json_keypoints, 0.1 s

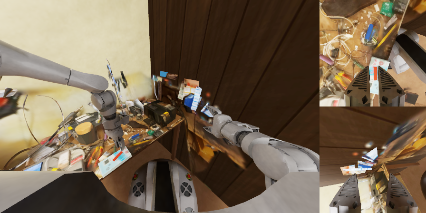R 187 -253 257, 94 0 -35, -35 1 -94, 119. L 128 273 63, -2 0 -100, -51 -86 1, 32. Base. Camera -235 25 573, 87 0 -50, 0 -100 0
{"right": {"points": [74.8, -252.5, 298.7, 211.4, -253.5, 322.1, 163.5, -251.6, 192.2]}, "left": {"points": [130.3, 272.5, 183.3, 114.8, 250.7, 63.5, 141.3, 295.2, 63.2]}, "base": [0.0, 0.0, 0.000]}

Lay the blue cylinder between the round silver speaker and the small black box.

{"right": {"points": [74.8, -252.5, 298.7, 211.3, -253.5, 322.1, 163.4, -251.6, 192.2]}, "left": {"points": [155.7, 269.7, 176.5, 148.5, 240.5, 57.4, 177.6, 284.7, 56.5]}}
